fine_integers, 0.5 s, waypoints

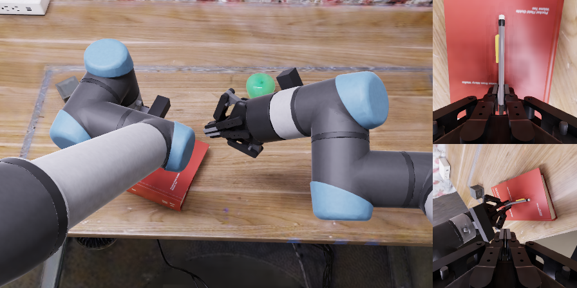R 415 46 247, 26 70 -67, -55 -46 -69, 1. L 486 222 65, 0 -1 -100, -94 34 0, 7. Camera 9 37 878, 51 1 -86, 1 -100 0
41477,4602,24707,-21589,8115,42,129,48635,22226,6493,17981,-25731,108,681

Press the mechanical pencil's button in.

41431,4569,24796,-21589,8115,42,4129,48525,22285,6115,18003,-25735,52,467
